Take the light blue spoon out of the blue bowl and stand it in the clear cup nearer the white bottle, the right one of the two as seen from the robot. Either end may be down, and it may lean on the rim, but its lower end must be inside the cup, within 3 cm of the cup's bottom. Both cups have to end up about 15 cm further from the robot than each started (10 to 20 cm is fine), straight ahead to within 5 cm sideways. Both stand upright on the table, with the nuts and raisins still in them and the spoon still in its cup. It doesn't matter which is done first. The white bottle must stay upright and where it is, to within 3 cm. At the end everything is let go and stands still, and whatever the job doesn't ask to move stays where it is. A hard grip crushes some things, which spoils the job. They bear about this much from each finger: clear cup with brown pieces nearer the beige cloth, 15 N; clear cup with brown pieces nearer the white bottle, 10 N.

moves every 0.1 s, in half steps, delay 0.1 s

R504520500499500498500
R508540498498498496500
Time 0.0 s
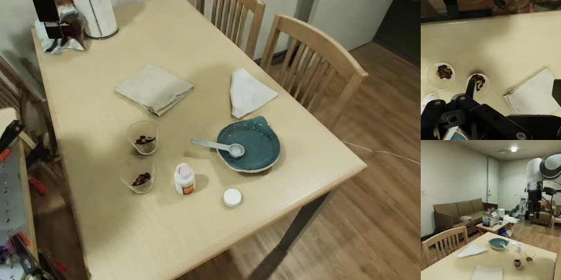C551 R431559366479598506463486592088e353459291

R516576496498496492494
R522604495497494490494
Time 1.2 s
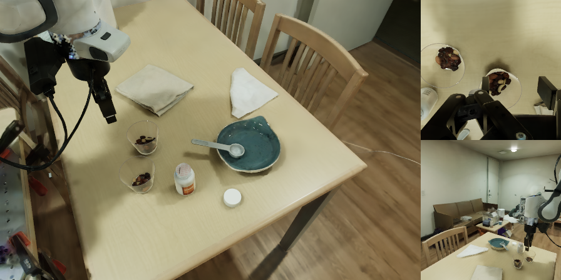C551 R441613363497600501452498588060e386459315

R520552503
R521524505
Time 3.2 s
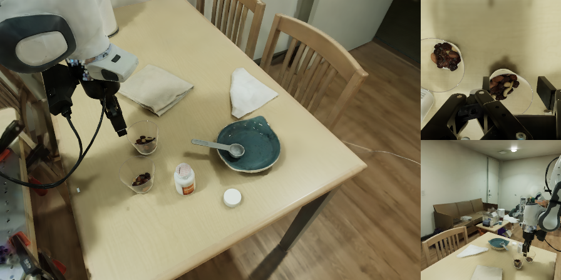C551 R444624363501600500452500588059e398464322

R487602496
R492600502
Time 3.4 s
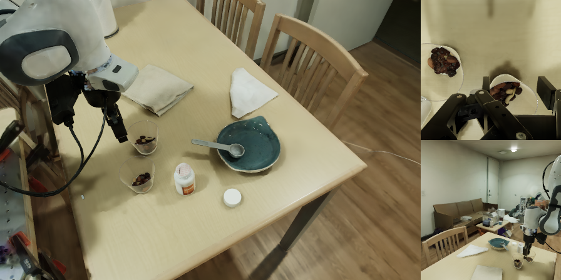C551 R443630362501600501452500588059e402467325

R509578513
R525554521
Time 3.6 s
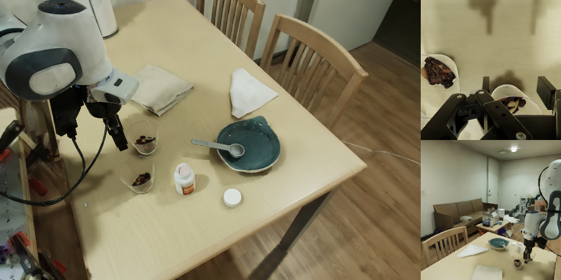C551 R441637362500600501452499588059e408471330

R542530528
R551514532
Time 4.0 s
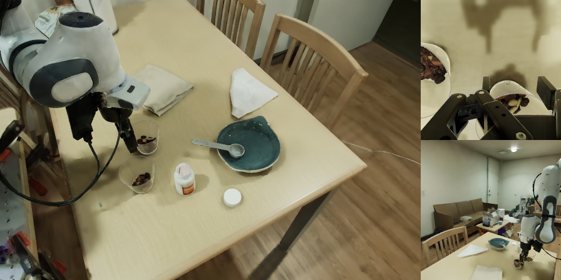C551 R447642366501600501452499588059e413477334

R580502541
R584504544496498505500
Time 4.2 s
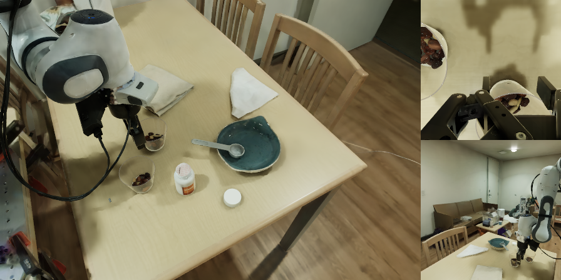C551 R452642369502600502453500588059e415478335

R583506547496496505500
R581508550498496505500
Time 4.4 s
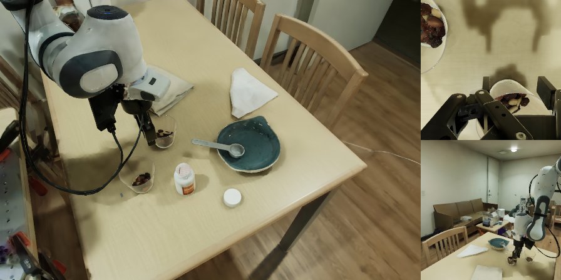C551 R459642371502600501453500588059e416479335

R579508551498494505500
R578508554498496505500
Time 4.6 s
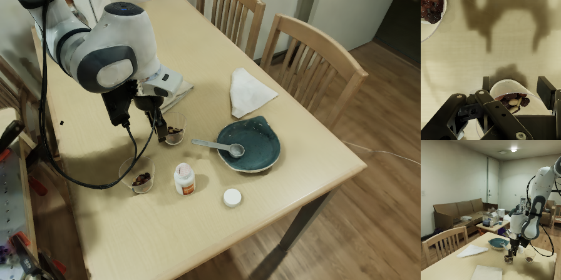C551 R466642374502600501453501588059e418481336

R566508549498496505500
R555506545498496505500
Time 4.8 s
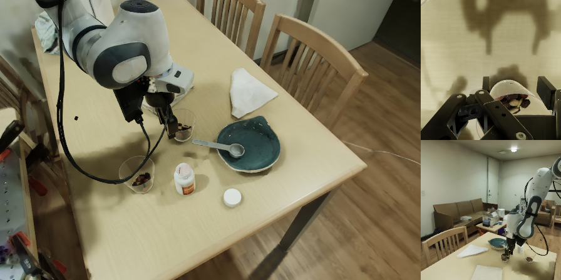C551 R472642377503600500453501588059e421484336

R531506533499496507500
R512504523499496507500
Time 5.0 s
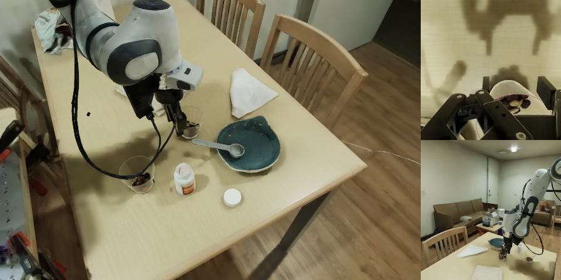C551 R477642380503600500453501588059e422486337

R497502515499496507500
R490500512499496507500
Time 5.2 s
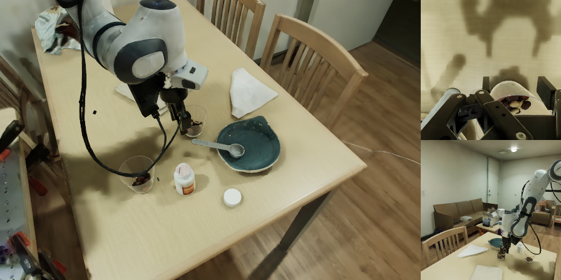C551 R479643381503600500453501588059e423487337

R488498511499496507500
R488496511501496506500
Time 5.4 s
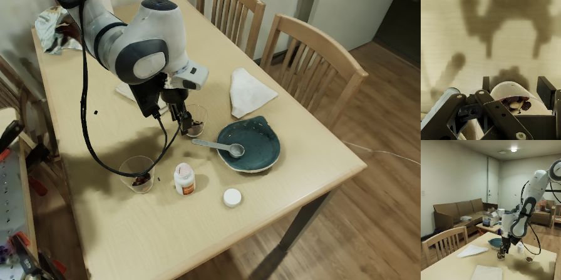C551 R479643381502600500453501588059e423487337

R491496509
R494498505
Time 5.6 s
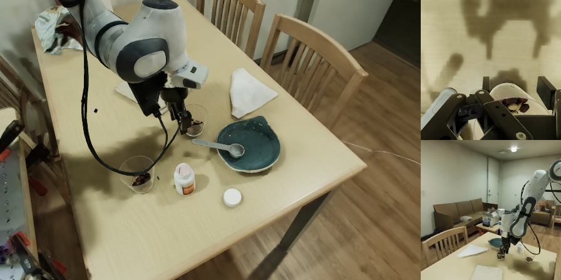C551 R478643382501600500452501588059e424487337

R496498502
hold
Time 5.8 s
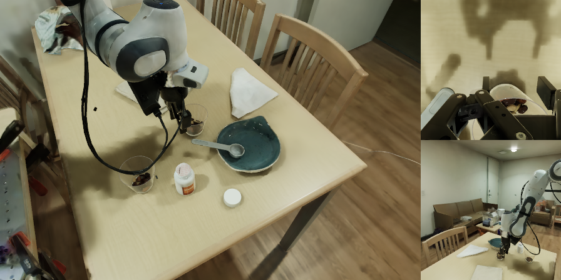C551 R478643382500600500451500587059e424487337

R488478495
R481458490
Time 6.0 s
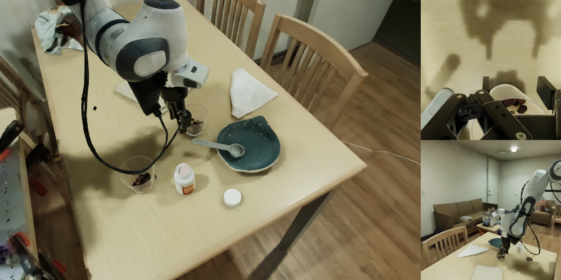C551 R478643383500600500451500587059e424487337

R488420481500504500500
R497386472499506498500
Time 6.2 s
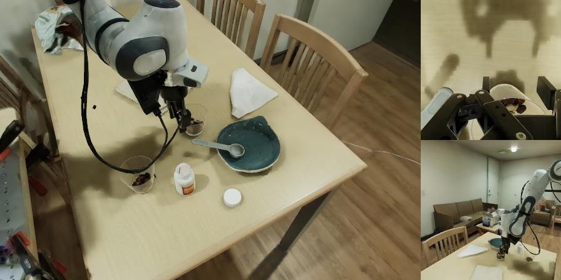C551 R478642383499600500452499587059e423486337

R522392457499530498500
R542414442499552498500
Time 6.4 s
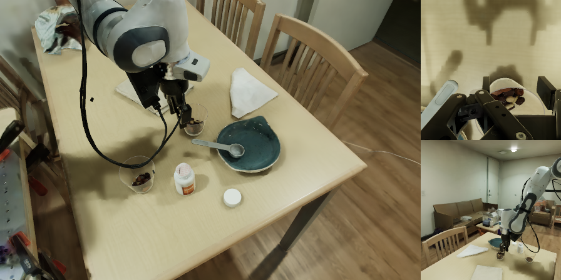C551 R479635382499600500454499589059e421483334

R560448428497570499492
R573476419497580499492
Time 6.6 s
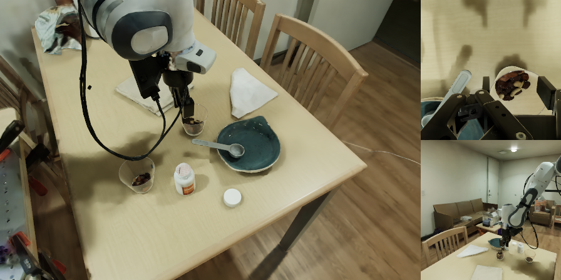C551 R483628379499600501465499594058e418479332

R576492426497578499491
R579496436497574499500
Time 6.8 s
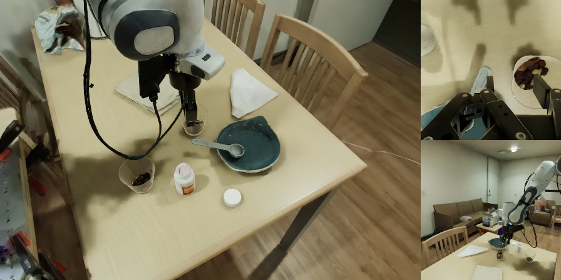C551 R488626373499600501483499599050e418478330

R568500453497562499500
R557504466497550499500
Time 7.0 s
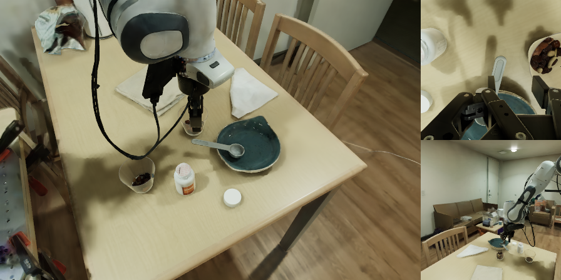C551 R494626368499600501500499600048e420479329

R535508481497532499500
R520508492497520499500
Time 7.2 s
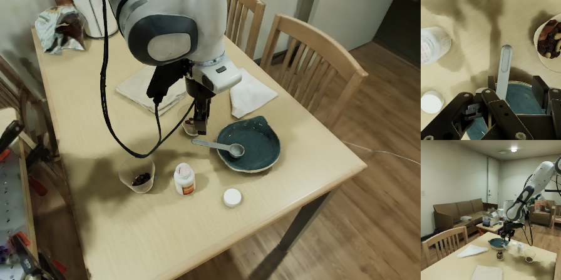C551 R497625366499600501511499599048e421480329

R512508496497512499500
R507506496496510497500
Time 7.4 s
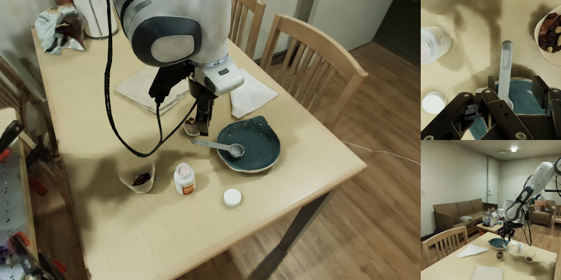C551 R498626365499600501515499599048e421480329

R507504496496508497500
R507502496496506497500
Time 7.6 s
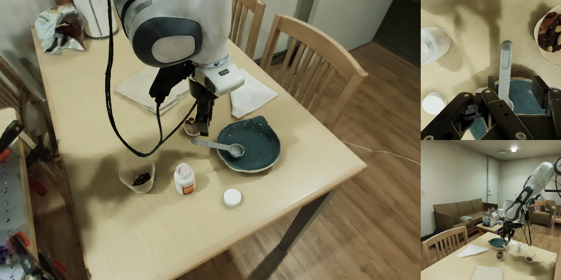C551 R499626365499600501516499599048e421481329

R507502496
R505502497
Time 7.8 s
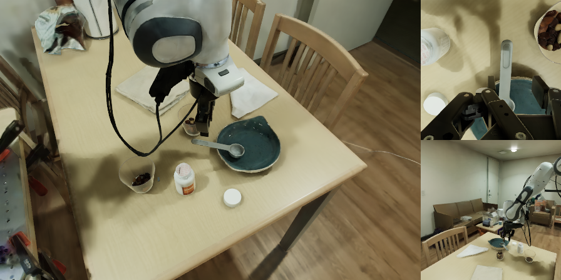C551 R499626365499600501517499598048e421481329

R504502498
hold
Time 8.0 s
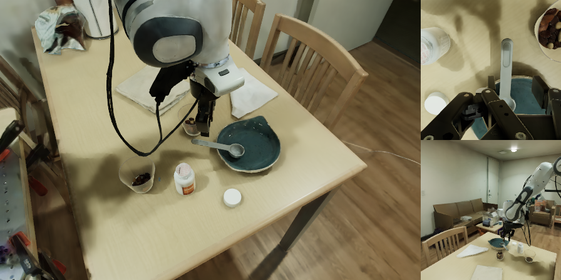C551 R499626365499600500518500598048e421481330

hold
hold
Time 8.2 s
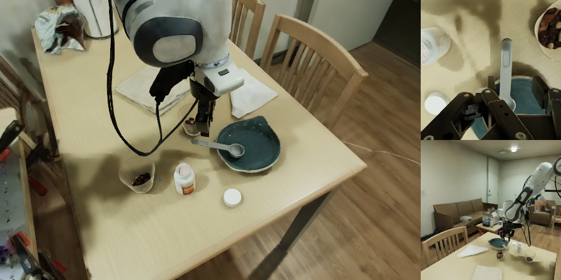C551 R499626365500600500518500598048e421481330

hold
hold
hold
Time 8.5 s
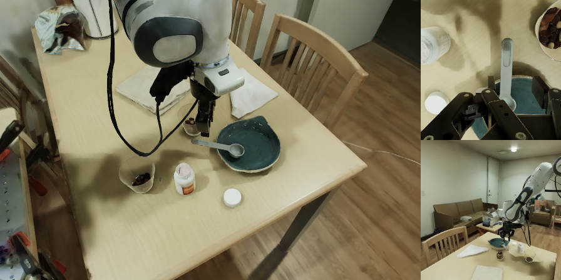C551 R499626365500600500518500598048e421481330

hold
hold
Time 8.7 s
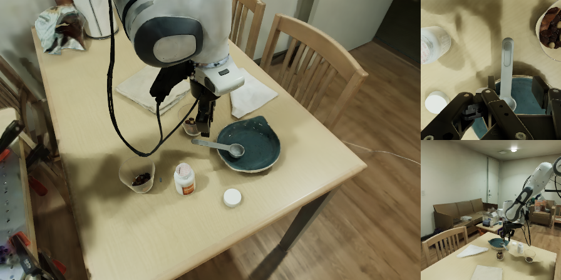C551 R499626365500600499518501598048e421481330

R498518501
R498536501
R496562502
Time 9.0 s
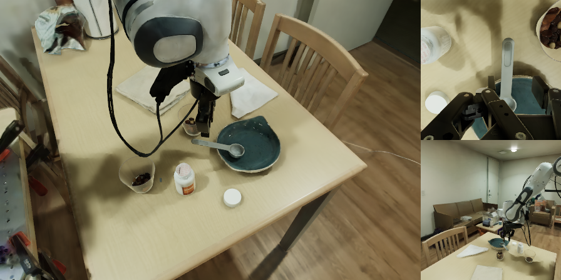C551 R499627365500600499518501598048e422481330

R497584504502498499500
R499590507502498499493
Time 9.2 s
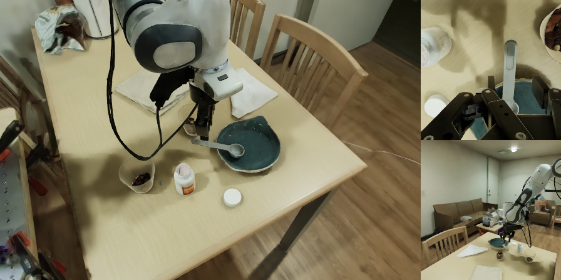C551 R499631364500600499518501598048e423483331

R503586510502498499493
R504572512504498500494
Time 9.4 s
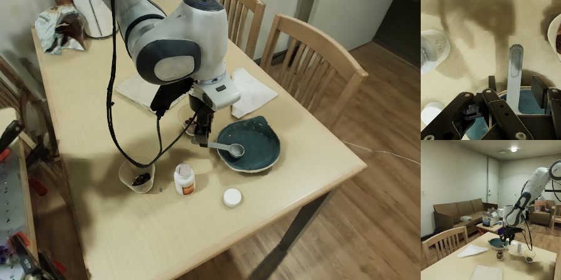C551 R498637364500600498518502598043e426487333

R506556512
R506534512504500500460
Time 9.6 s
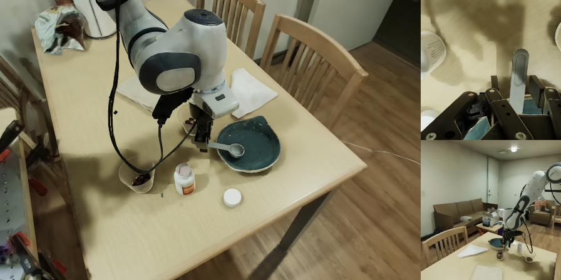C551 R498643363500600498517502598041e428490334

R506516512504500500460
R504504512506500499460
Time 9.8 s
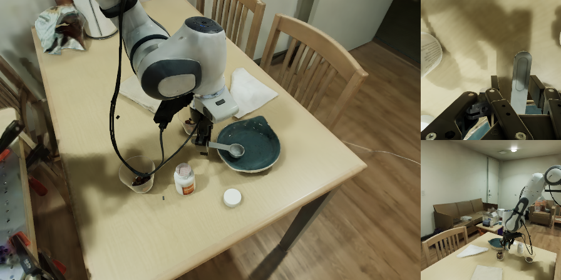C551 R498646364500600497517503599037e429493335

R504500512506500499467
R500498509506500499477
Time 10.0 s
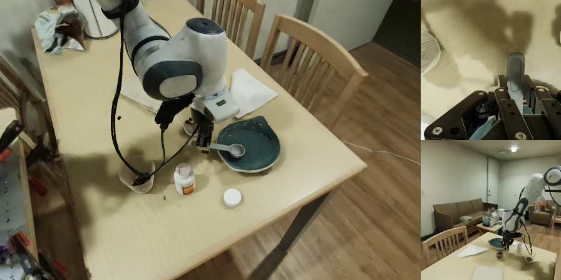C551 R499646364500600497517503599023e430493335

R500500509504500500479
R499500507504500500479
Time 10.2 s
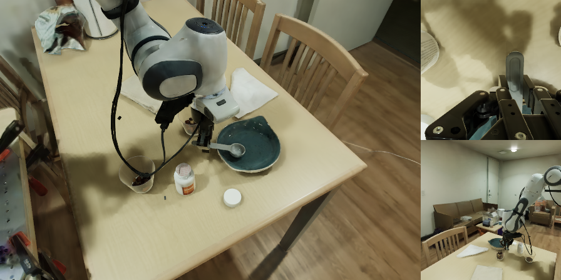C551 R499646364500600498517502599021e430493335

R498500505504500500479
hold
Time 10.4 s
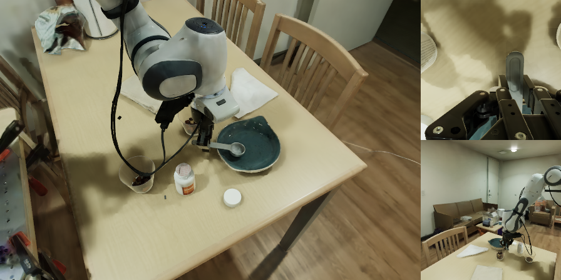C551 R499646365500600499517501599021e430493335

hold
hold
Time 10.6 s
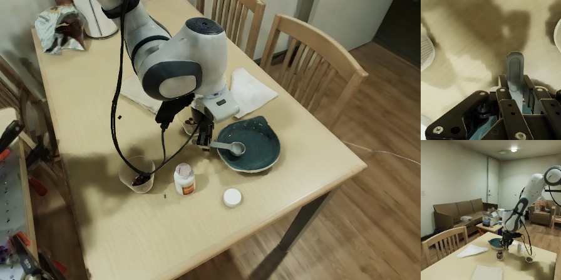C551 R499646365500600500517500598021e430493335

R496500497
R496500497
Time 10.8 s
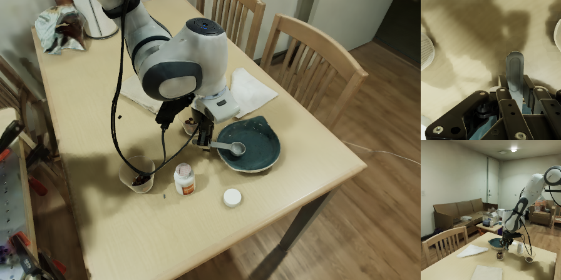C551 R499646365500600500517500599021e430493334

R496500497
R496500497
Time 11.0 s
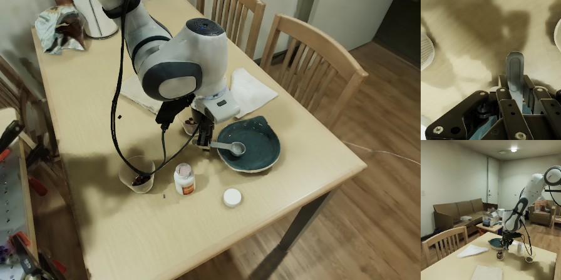C551 R499646365500600500517500599021e430493334

hold
hold
R497478499
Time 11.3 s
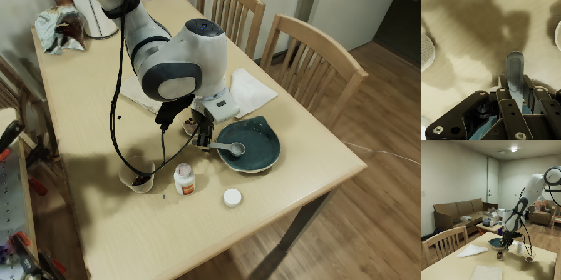C551 R499646365500600500517500599021e430493334

R497456499
R497420499499498503490
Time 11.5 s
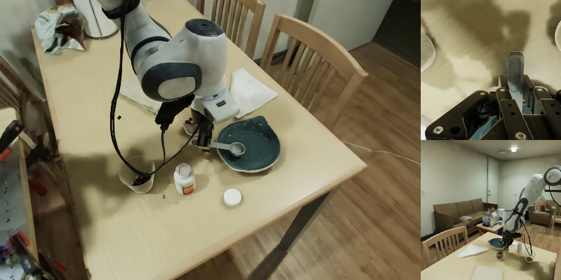C551 R499646365501600500517500599021e430493334

R495388498498496505490
R475362486494486514490
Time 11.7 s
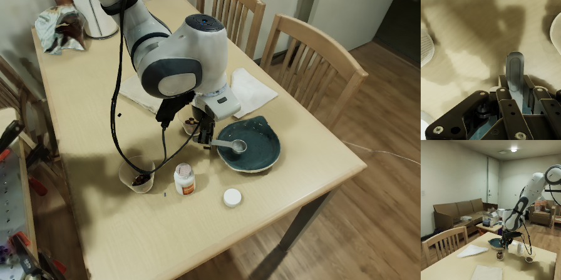C551 R500642366501600501517499599021e429491334

R457348470491478523490
R424372445488464533490
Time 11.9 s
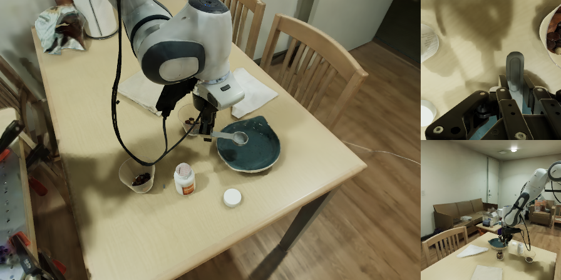C551 R500634367498600501513500599021e426486332

R401402423485454540490
R375436403483446545490
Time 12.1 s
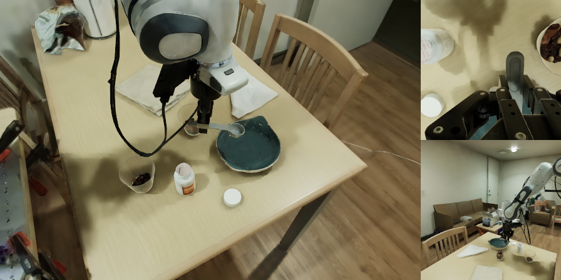C551 R495625364490599499505502600021e422481329

R360458393481442546490
R351466388482442548490
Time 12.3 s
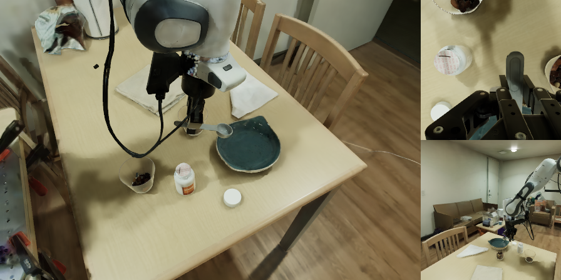C551 R486621358479598494491505599021e419477326

R351466388481442546490
R353460387481440546490
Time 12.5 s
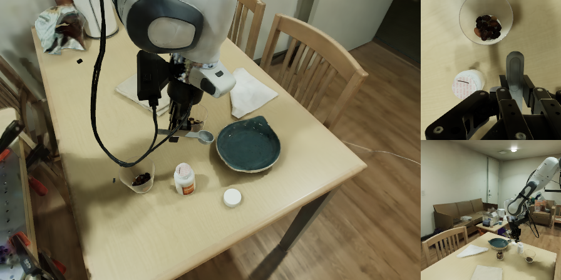C551 R475620351469594487476506597021e417475324

R355456386480440544490
R370456394483446541490
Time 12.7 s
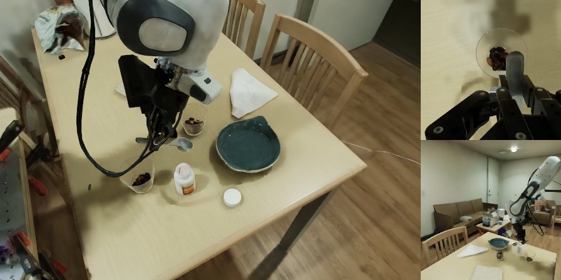C551 R464619344460589478461505592021e415473323

R383456401483450536490
R410460418485460528490
